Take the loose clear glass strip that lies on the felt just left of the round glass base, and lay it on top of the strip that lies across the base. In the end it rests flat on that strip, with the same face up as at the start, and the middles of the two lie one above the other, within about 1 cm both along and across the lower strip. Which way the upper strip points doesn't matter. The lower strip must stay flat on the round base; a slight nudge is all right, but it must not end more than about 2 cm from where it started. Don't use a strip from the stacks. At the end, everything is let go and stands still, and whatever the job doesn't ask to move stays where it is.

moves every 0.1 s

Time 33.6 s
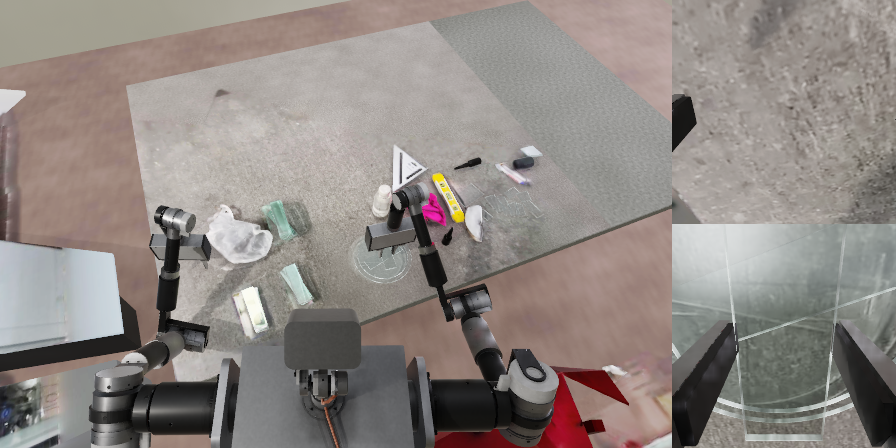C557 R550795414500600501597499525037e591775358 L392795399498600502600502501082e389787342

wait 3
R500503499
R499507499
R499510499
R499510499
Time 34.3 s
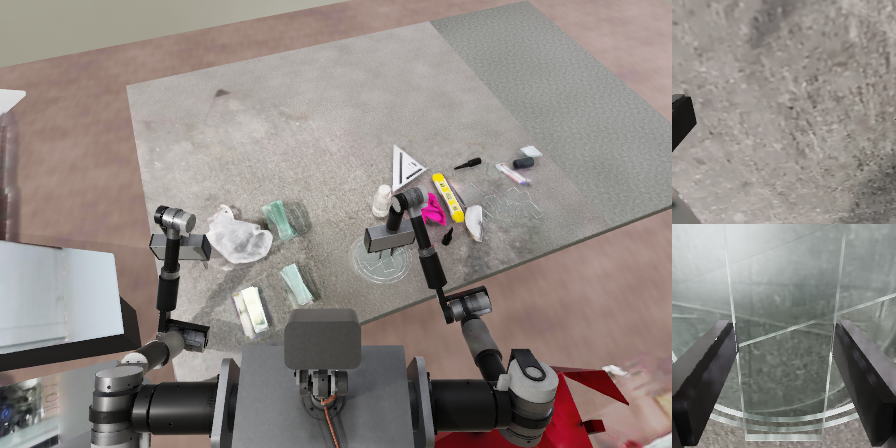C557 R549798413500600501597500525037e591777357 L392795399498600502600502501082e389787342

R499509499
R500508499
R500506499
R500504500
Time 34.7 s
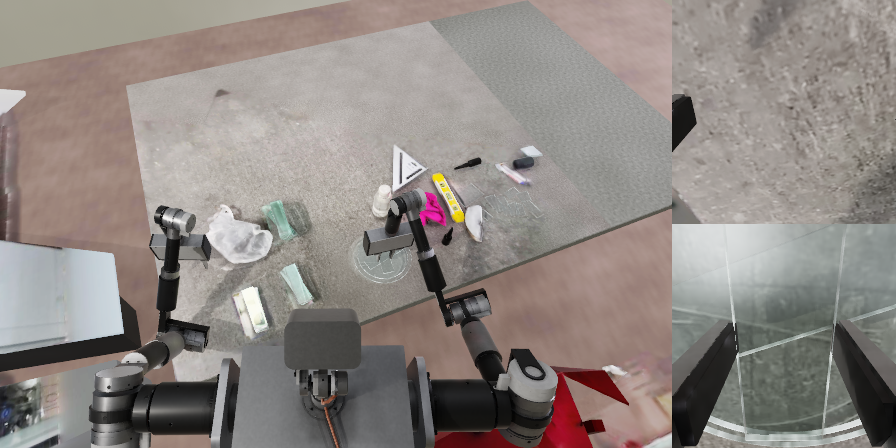C557 R548801413500600501597500526037e591778355 L392795399498600502600502501082e389787342

R500502500500500500514
R500500500500500500509e494502498
Re494501498
hold
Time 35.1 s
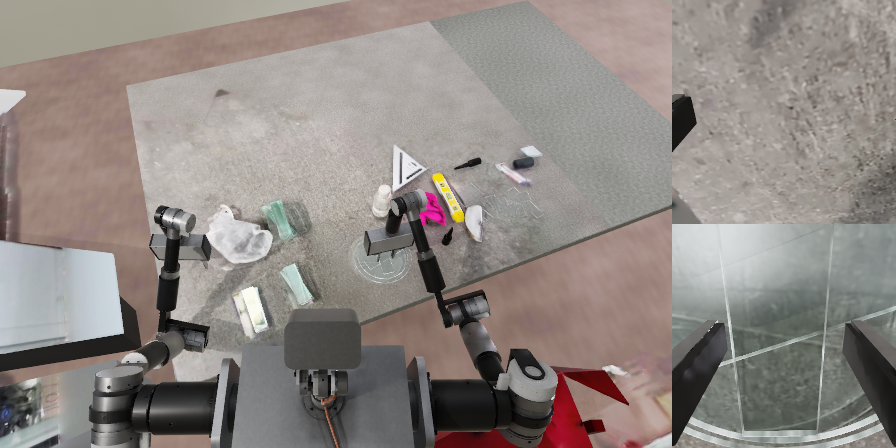C557 R549801413500600501597500525047e590779355 L392795399498600502600502501082e389787342

hold
hold
R500494500500500500505
R500488500500500500505
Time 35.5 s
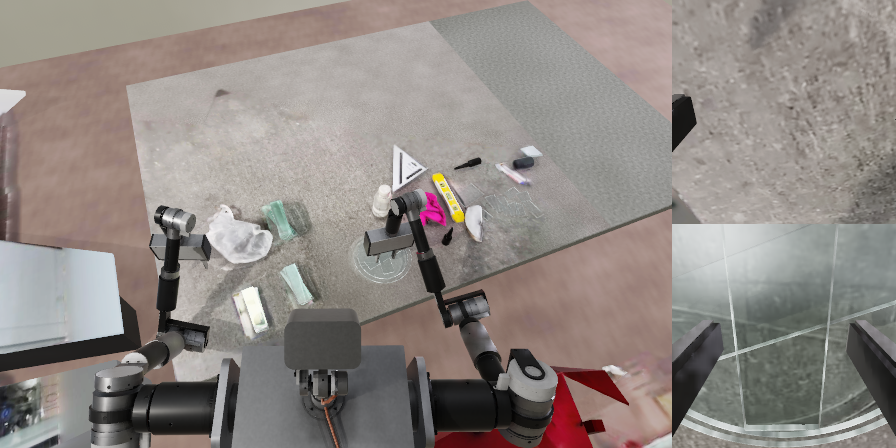C557 R549801413500600500597500526051e590778355 L392795399498600502600502501082e389787342

R500479500
R500470501
R499470502
R499472501
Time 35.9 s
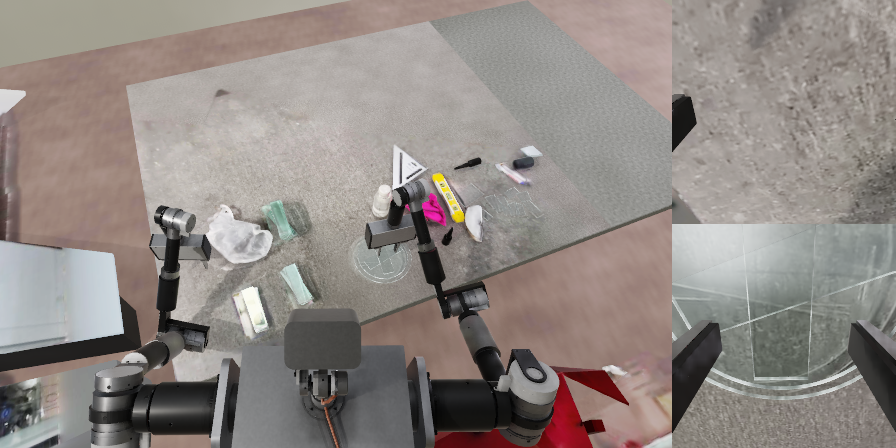C557 R549789413501600500597499525051e588773360 L392795399498600502600502501082e389787342

R500481501
R500489501e491495502
R500495500e492499500
R498499500
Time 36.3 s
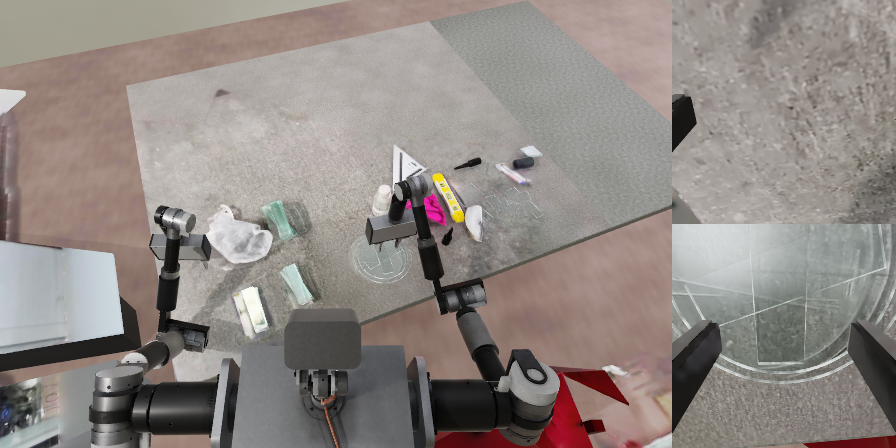C557 R549784413500600501597499525051e586770361 L392795399498600502600502501082e389787342

hold
hold
hold
hold
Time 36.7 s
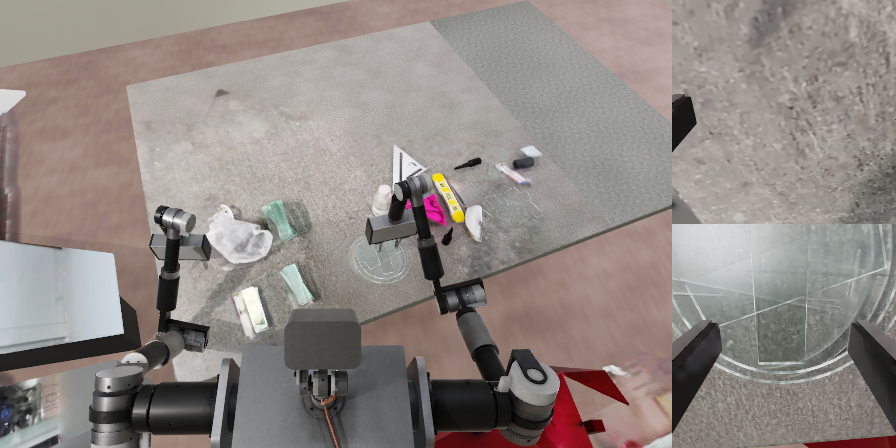C557 R549784413500600501597499525051e586770361 L392795399498600502600502501082e389787342

hold
hold
hold
hold
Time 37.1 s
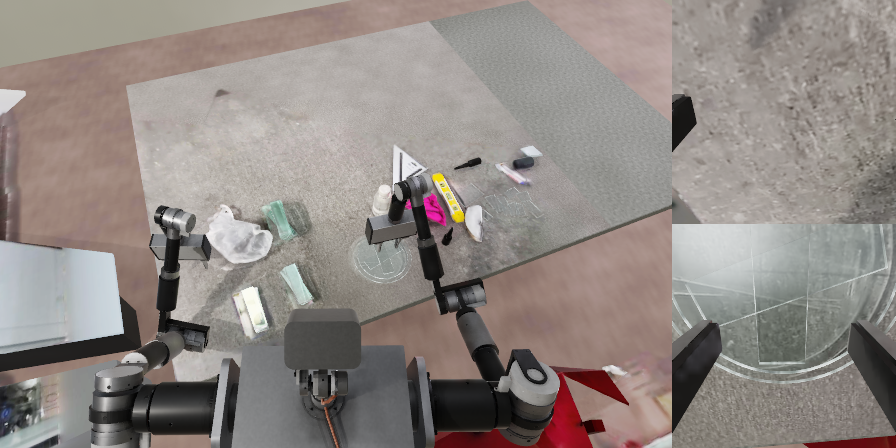C557 R549784413500600501597499525051e586770361 L392795399498600502600502501082e389787342

hold
hold
hold
hold
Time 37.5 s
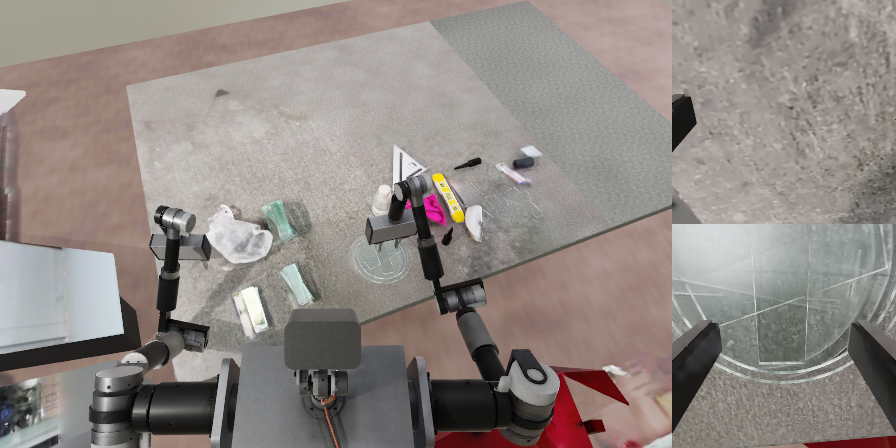C557 R549784413500600501597499525051e586770361 L392795399498600502600502501082e389787342

done
